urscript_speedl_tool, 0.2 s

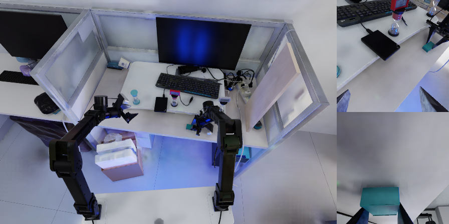R 147 974 557, -48 87 11, -24 -1 -97, 33. L -205 807 569, 74 48 47, 61 -18 -77, 82. Camera 989, 0 82 57, 100 0 0

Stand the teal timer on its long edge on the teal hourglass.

speedl(in_tool([0.000, 0.000, 0.000, 0.00, 0.00, 0.00]), a=5) # right
rq_move(203) # right
speedl(in_tool([0.000, 0.020, 0.017, -0.33, -0.12, 0.06]), a=5) # left
rq_move(17) # left
